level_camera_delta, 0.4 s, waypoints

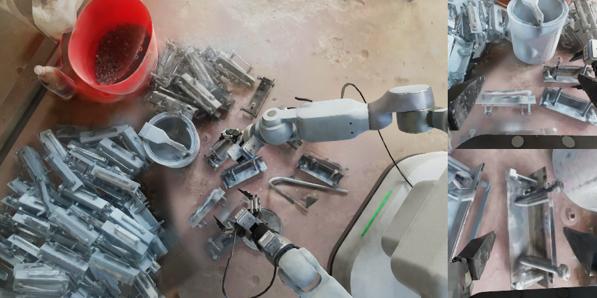R 8 1468 148, -45 88 -11, -68 -26 69, 80. L 2 1277 -28, -61 58 54, 67 1 74, 101. Camera 1508, 0 100 10, 100 0 0

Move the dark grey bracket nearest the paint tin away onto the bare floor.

R492514497500500500499
